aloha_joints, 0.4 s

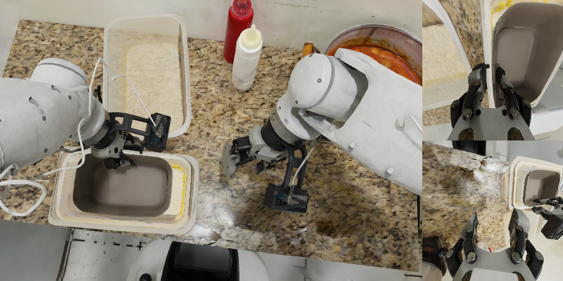R joints 50 -70 -51 -92 -95 -20 -66, 341 -55 171, -38 38 -84, -5 90 43, 70. L joints 116 94 -88 -109 -2 -45 19, 343 182 107, -14 -26 -96, -99 -5 16, 13. Camera 239 -9 771, 24 3 -97, 13 -99 0
[2.029, 1.636, -1.534, -1.899, -0.034, -0.790, 0.338, 0.11, 0.872, -1.219, -0.889, -1.607, -1.664, -0.357, -1.155, 0.58]

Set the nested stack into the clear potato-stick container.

[1.858, 1.652, -1.493, -1.923, -0.164, -0.935, 0.298, 0.00, 0.872, -1.219, -0.889, -1.607, -1.664, -0.357, -1.155, 0.58]
